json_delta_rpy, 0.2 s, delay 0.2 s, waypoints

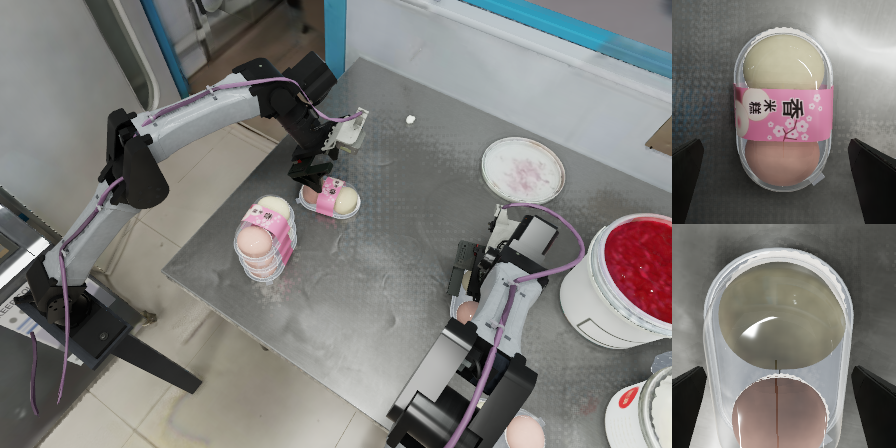R 458 -325 35, 39 12 -91, 28 -96 0, 87. L 498 54 103, 14 -59 -79, -98 -22 0, 87. Camera 63 -255 823, 41 27 -87, 55 -83 0

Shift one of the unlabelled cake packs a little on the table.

{"right": {"rotation": {"roll": -0.2, "pitch": 0.0, "yaw": 0.2}}, "left": {"position": {"x": -3.7, "y": -4.0, "z": -6.8}, "rotation": {"roll": 0.0, "pitch": 1.2, "yaw": -0.4}}}
